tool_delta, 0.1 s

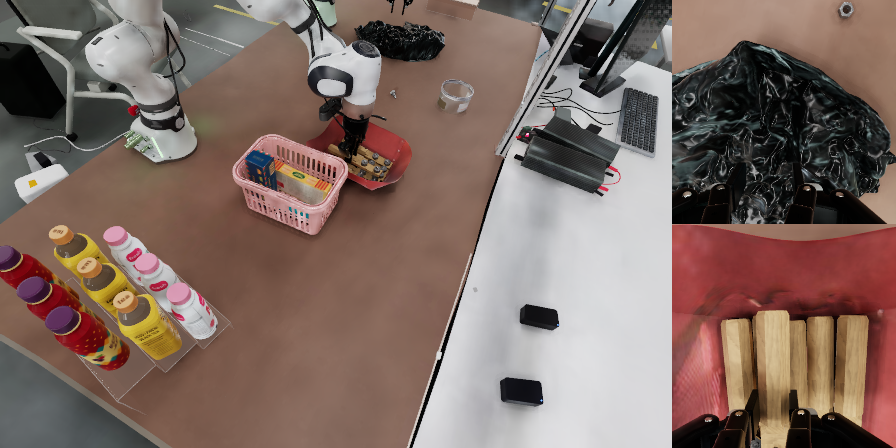R 97 786 848, -1 100 2, 55 -1 84, 27. L 311 693 1673, 0 100 0, -99 0 17, 44. Camera 852, 5 80 59, 100 -6 0

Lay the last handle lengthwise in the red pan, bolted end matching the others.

R493506512502498502474 L500500500
